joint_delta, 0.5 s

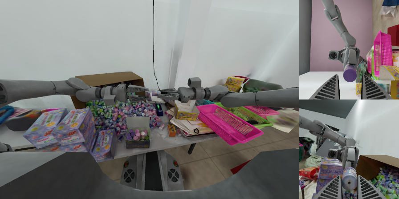R joints 16 -75 -129 -103 79 37 58, 187 -40 389, 0 100 -1, 98 0 17, 28. L joints -7 71 108 -91 37 -64 40, 187 38 392, 0 -100 0, 0 0 -100, 42. Base. Camera -241 24 603, 86 -1 -50, -1 -100 0

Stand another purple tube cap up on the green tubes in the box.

R500500500500500500500497 L496473508485464528464501 B500500500
